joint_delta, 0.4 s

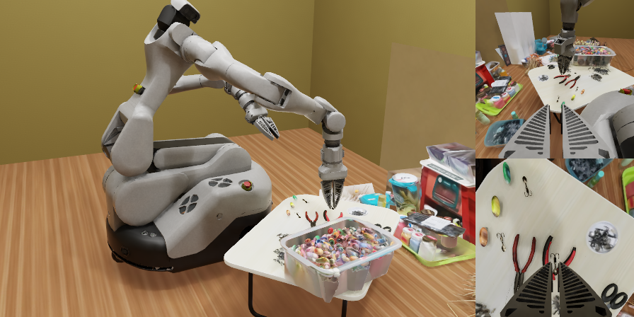R joints -9 -81 -67 -109 6 -43 56, 414 -428 61, 6 -1 -100, 95 -32 6, 10. L joints 51 52 20 -131 -27 37 -43, 380 -36 223, 18 -83 -53, -98 -21 0, 21. Base. Head -54 47. Camera -668 -1881 895, 40 85 -34, 90 -43 0

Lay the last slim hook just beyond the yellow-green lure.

R423512533289478333416490 L500500500500500500500501 B500500500
